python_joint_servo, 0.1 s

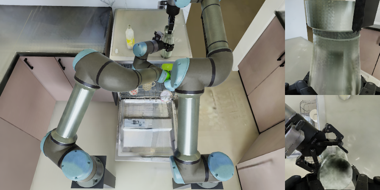R joints 93 -43 29 -75 -90 98, 781 -136 -411, 0 0 -100, 100 -8 0, 59. L joints 54 -41 81 -197 -98 -176, 787 -146 -523, 65 -65 -40, -71 -70 0, 80. Camera -123 40 305, 51 -1 -86, 0 -100 2
right.servo_j([1.616, -0.754, 0.501, -1.316, -1.577, 1.715])
right.gripper.move(0.059)
left.servo_j([0.948, -0.709, 1.416, -3.438, -1.718, -3.064])
left.gripper.move(0.080)

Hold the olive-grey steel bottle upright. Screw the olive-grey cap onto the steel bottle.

right.servo_j([1.616, -0.754, 0.514, -1.326, -1.576, 1.715])
right.gripper.move(0.020)
left.servo_j([0.949, -0.710, 1.416, -3.438, -1.719, -3.063])
left.gripper.move(0.039)
